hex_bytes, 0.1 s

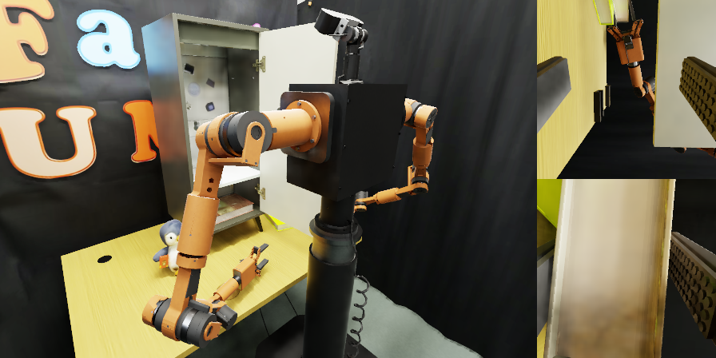R 198 681 1365, -88 21 42, -19 -98 10, 52. L -9 656 908, 53 1 85, 1 -100 1, 66. Camera 739, 0 34 94, 100 0 0

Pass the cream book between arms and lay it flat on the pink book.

7FD84E7E07BF802803D6A800800800800800800116
